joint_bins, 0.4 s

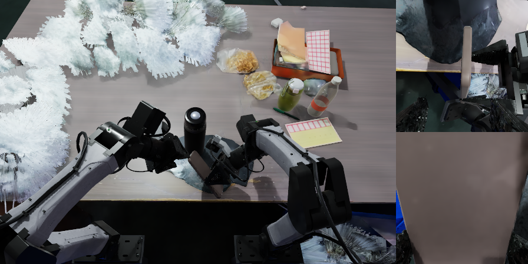R joints 14 91 58 -66 -51 -49, 198 -65 114, -27 74 -62, 73 -26 -63, 78. L joints -33 72 66 -55 24 -60, 213 31 201, 15 -58 -80, 29 -75 60, 52. Camera -89 -4 840, 53 -2 -85, 0 -100 3

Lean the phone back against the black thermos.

128 128 128 128 128 128 99 126 130 124 139 126 126 140
